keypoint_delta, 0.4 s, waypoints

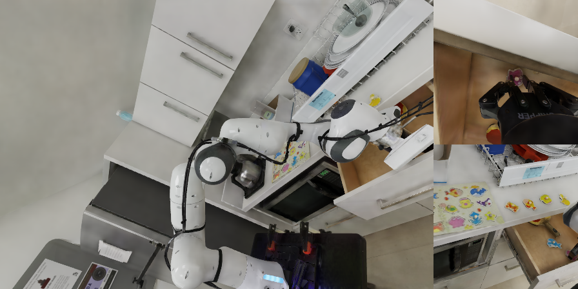R 55 712 595, -1 100 0, -99 -1 17, 32. Camera 567, -32 16 93, 46 89 0

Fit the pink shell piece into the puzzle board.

R501503500506500498497500501
